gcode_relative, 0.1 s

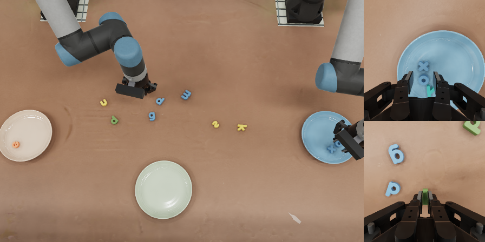R 424 -129 51, 0 0 -100, -21 -98 0, 9. L 616 572 86, 0 0 -100, -80 -60 0, 34. Camera 876 51 1055, -32 -3 -95, -3 100 -2

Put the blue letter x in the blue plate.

T1 G91 G1 X0.0 Y0.0 Z0.0 A0.0 B0.0 C0.0 S0.0
T2 G91 G1 X0.0 Y0.0 Z0.0 A0.0 B0.0 C0.0 S33.3
